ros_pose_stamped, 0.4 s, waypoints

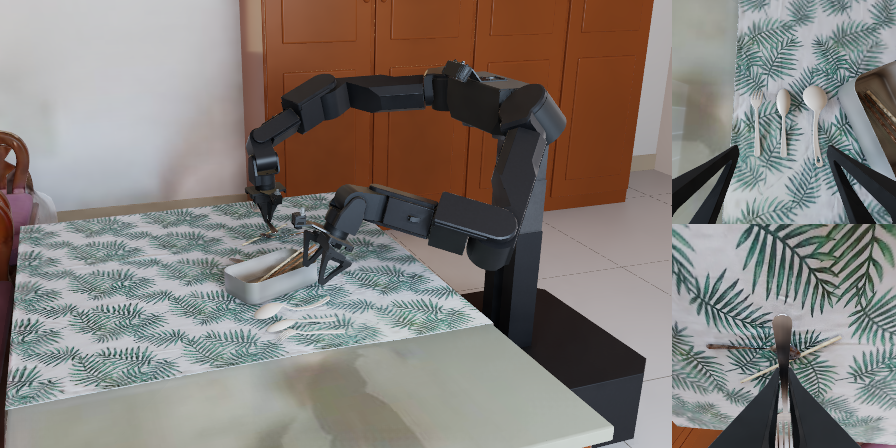R 525 -272 66, -4 -3 -100, 100 7 -4, 10. L 563 257 127, 49 0 -87, 1 -100 1, 98. Camera 1042 1681 782, -33 -88 -34, -94 35 0
right_pose: {position: {x: 0.5249, y: -0.2718, z: 0.0656}, orientation: {x: -0.683, y: -0.730, z: 0.026, w: 0.003}}
right_gripper: {position: 0.0096}
left_pose: {position: {x: 0.5629, y: 0.2575, z: 0.1274}, orientation: {x: 0.967, y: 0.006, z: 0.254, w: 0.003}}
left_gripper: {position: 0.0983}

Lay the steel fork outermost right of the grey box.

right_pose: {position: {x: 0.5338, y: -0.2698, z: 0.0704}, orientation: {x: -0.366, y: -0.930, z: 0.019, w: 0.008}}
right_gripper: {position: 0.0000}
left_pose: {position: {x: 0.5627, y: 0.2574, z: 0.1273}, orientation: {x: 0.967, y: 0.004, z: 0.253, w: 0.006}}
left_gripper: {position: 0.1000}
